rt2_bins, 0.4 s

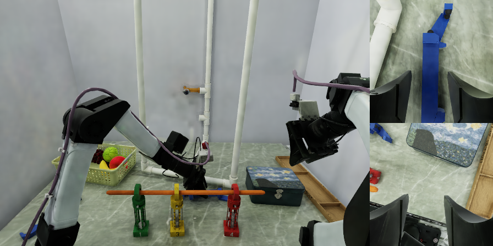R 182 -317 232, 64 19 -74, 29 -96 0, 45. L 289 -66 37, 0 -86 -51, -100 -1 1, 47. Camera -321 -11 520, 94 3 -35, 3 -100 0

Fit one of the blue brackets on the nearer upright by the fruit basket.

0 128 128 128 128 128 128 122 128 123 119 128 129 128 124
